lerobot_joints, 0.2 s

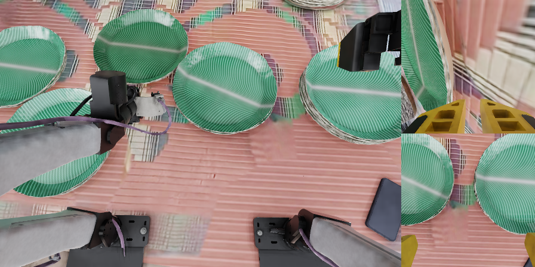R joints -13 77 97 -82 -6 -12, 278 -276 307, 48 -1 -88, 1 -100 1, 94. L joints -9 87 29 14 -9 83, 361 202 44, 73 5 -68, -68 -2 -73, 12. Camera 57 -7 557, 35 2 -94, 1 -100 -2
{"right_j1.pos": -12.6, "right_j2.pos": 77.1, "right_j3.pos": 97.3, "right_j4.pos": -82.0, "right_j5.pos": -5.6, "right_j6.pos": -11.8, "right_grip.pos": 100, "left_j1.pos": -8.5, "left_j2.pos": 87.5, "left_j3.pos": 29.5, "left_j4.pos": 14.3, "left_j5.pos": -9.3, "left_j6.pos": 82.8, "left_grip.pos": 13}

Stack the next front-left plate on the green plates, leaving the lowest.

{"right_j1.pos": -12.6, "right_j2.pos": 77.1, "right_j3.pos": 97.3, "right_j4.pos": -82.0, "right_j5.pos": -5.6, "right_j6.pos": -11.8, "right_grip.pos": 100, "left_j1.pos": -7.6, "left_j2.pos": 95.1, "left_j3.pos": 32.9, "left_j4.pos": 22.5, "left_j5.pos": -8.0, "left_j6.pos": 83.5, "left_grip.pos": 13}
